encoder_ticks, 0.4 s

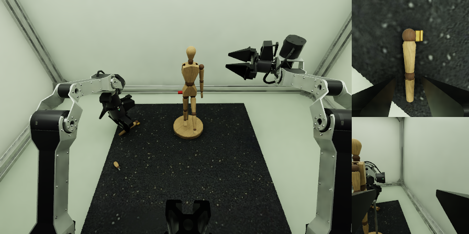R joints -5 133 109 28 -79 3, 562 -166 275, 27 96 0, 96 -27 0, 87. L joints -2 134 107 -62 3 38, 450 260 19, 1 -6 -100, -65 -76 4, 38. Camera -44 9 591, 70 4 -71, 3 -100 -3
1993,3563,3292,2367,1150,2079,87,2024,3572,3262,1347,2085,2477,38

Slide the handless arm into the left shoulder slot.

1993,3563,3292,2367,1150,2079,87,2020,3575,3257,1354,2080,2472,38
